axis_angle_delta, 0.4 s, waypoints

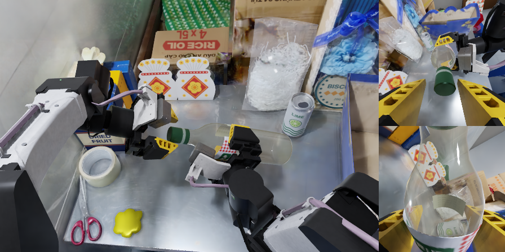R 364 -5 138, 98 20 -8, 16 -42 89, 74. L 343 109 198, 15 -84 -52, -98 -9 -15, 56. Camera 0 11 696, 58 10 -81, 7 -99 -8

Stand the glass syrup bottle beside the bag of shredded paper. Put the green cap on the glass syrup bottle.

right rotation: -0.28 0.21 -0.94 0.8; gripper: 3.3
left position: -0.5 -0.3 -0.1; rotation: -0.22 0.85 0.47 44.4; gripper: 5.6
